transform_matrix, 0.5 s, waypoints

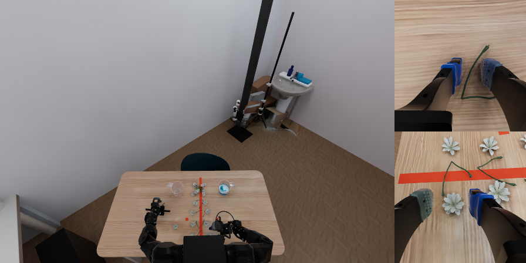R 177 -58 53, -1 81 -59, 100 -3 -6, 41. L 361 288 12, 64 -5 -77, -9 -100 0, 23. Camera -94 13 1249, 69 0 -72, -1 -100 -2
right matrix: 0.071 0.997 -0.009 0.177 0.587 -0.034 0.809 -0.058 0.807 -0.062 -0.588 0.053; gripper: 0.041
left matrix: 0.762 -0.086 0.642 0.361 -0.067 -0.996 -0.053 0.288 0.644 -0.002 -0.765 0.012; gripper: 0.023

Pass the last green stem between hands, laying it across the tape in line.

right matrix: 0.134 0.991 0.012 0.176 0.530 -0.081 0.844 -0.075 0.837 -0.107 -0.536 0.068; gripper: 0.042
left matrix: 0.754 -0.090 0.650 0.363 -0.070 -0.996 -0.057 0.287 0.653 -0.003 -0.757 0.011; gripper: 0.000
